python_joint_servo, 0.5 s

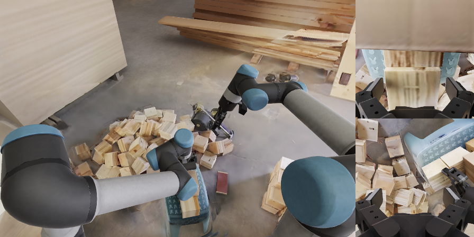R joints -179 -81 92 -99 -69 113, 536 -151 575, -5 36 -93, -92 34 18, 85. L joints -239 -75 114 -132 -81 114, 422 19 391, 16 3 -99, -13 99 1, 85. Camera -71 42 1226, 71 -2 -71, -5 -100 -2
right.servo_j([-3.117, -1.413, 1.610, -1.720, -1.206, 1.964])
right.gripper.move(0.085)
left.servo_j([-4.173, -1.301, 1.984, -2.312, -1.412, 1.988])
left.gripper.move(0.085)

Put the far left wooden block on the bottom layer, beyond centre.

left.servo_j([-4.173, -1.327, 1.965, -2.274, -1.413, 1.988])
